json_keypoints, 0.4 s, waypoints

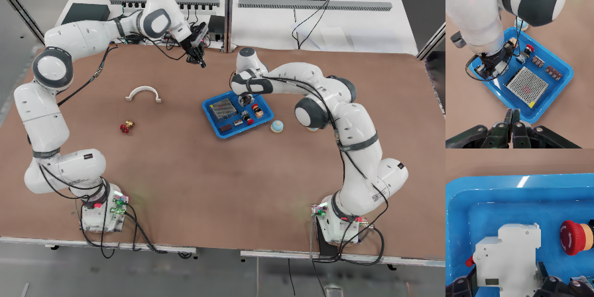R 590 -94 19, 1 0 -100, -88 -47 -1, 65. L 577 108 287, -16 -46 -87, -94 33 0, 0. Camera -307 -29 1182, 45 2 -89, 5 -100 0
{"right": {"points": [589.1, -93.8, 138.6, 627.4, -73.6, 18.9, 552.1, -113.4, 18.4]}, "left": {"points": [596.4, 163.9, 391.1, 567.8, 111.6, 286.5, 586.8, 104.9, 286.6]}}

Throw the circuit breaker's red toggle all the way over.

{"right": {"points": [586.5, -91.9, 136.0, 630.2, -69.0, 15.7, 541.6, -116.0, 16.3]}, "left": {"points": [596.8, 164.4, 391.1, 549.2, 118.8, 286.5, 606.0, 98.8, 286.7]}}
